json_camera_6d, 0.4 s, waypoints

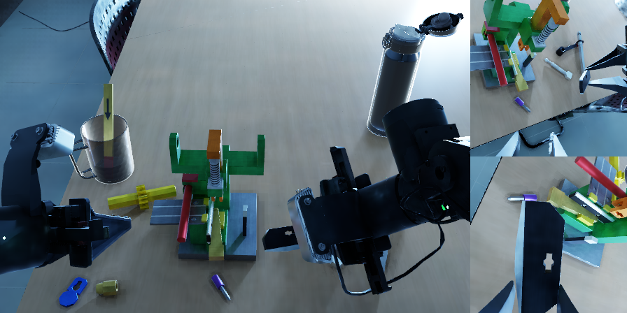R 95 97 617, -63 36 68, -22 -93 29, 28. L -127 71 509, 62 -2 78, 78 -9 -62, 21. Camera 600, 0 -76 -65
{"right": {"position": [0.095, 0.097, 0.617], "rotation": [-0.742, -0.031, -0.670, -0.221, -0.932, 0.288], "gripper": 0.028}, "left": {"position": [-0.127, 0.071, 0.509], "rotation": [-0.083, -0.996, 0.041, 0.777, -0.090, -0.624], "gripper": 0.021}}

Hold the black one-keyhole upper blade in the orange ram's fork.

{"right": {"position": [-0.011, 0.062, 0.588], "rotation": [-0.463, 0.237, -0.854, -0.320, -0.943, -0.088], "gripper": 0.000}, "left": {"position": [-0.127, 0.071, 0.509], "rotation": [-0.083, -0.996, 0.040, 0.776, -0.090, -0.624], "gripper": 0.020}}
